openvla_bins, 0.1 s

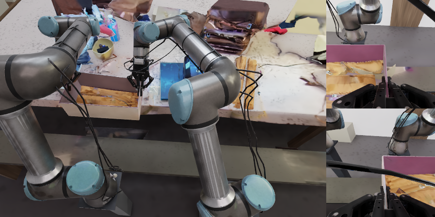R -113 -73 950, -6 97 23, -100 -7 1, 6. L -468 -99 958, -6 96 27, -100 -6 1, 6. Camera 1158, 1 -55 -84

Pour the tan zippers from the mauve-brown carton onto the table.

128 128 128 128 128 128 1 128 128 128 128 128 128 0
